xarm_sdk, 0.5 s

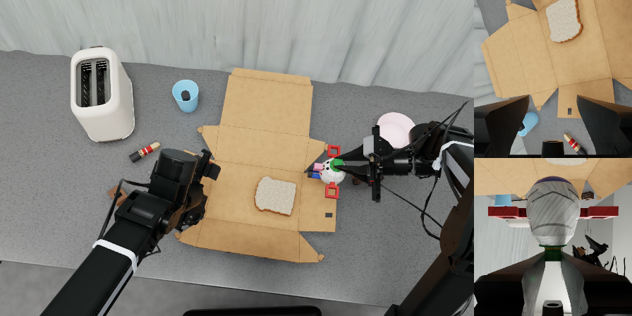R 365 -191 215, 15 92 -36, -99 16 -1, 18. L 313 100 225, 46 -35 -81, -72 39 -58, 58. Camera 60 52 956, 40 -2 -92, -2 -100 1
right.set_servo_cartesian([364.6, -190.6, 215.1, -179.0, 69.0, -98.3])
right.set_gripper_position(180)
left.set_servo_cartesian([313.1, 100.2, 224.9, -144.7, -4.2, -121.6])
left.set_gripper_position(588)

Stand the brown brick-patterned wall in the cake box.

right.set_servo_cartesian([364.6, -190.5, 215.1, -179.0, 69.1, -98.4])
right.set_gripper_position(0)
left.set_servo_cartesian([289.9, 221.9, 189.2, -170.4, -1.1, -133.0])
left.set_gripper_position(583)
